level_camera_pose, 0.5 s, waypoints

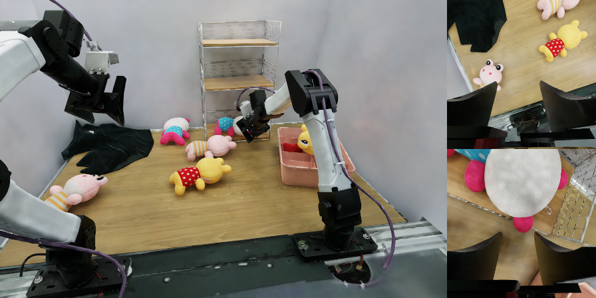R 134 494 965, -19 65 73, 80 -34 50, 60. L -303 243 580, 13 72 69, 98 0 -18, 81. Camera 533, 0 50 86, 100 0 0
R533624491481565573580466550060 L424561395513572569598500482081

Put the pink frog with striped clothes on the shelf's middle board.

R530612476450569552557481580062
